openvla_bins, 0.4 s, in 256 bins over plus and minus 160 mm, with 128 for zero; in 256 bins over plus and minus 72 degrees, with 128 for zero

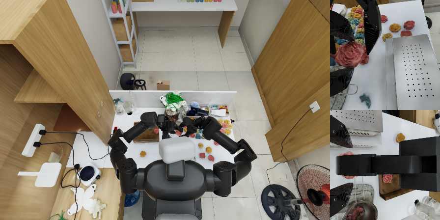R 112 177 1313, -61 36 71, 4 -88 48, 72. L 110 178 1314, 53 42 74, -85 22 48, 55. Camera 1395, -2 -53 -85

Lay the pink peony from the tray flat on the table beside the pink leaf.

128 128 128 128 128 128 110 128 128 128 128 128 128 190
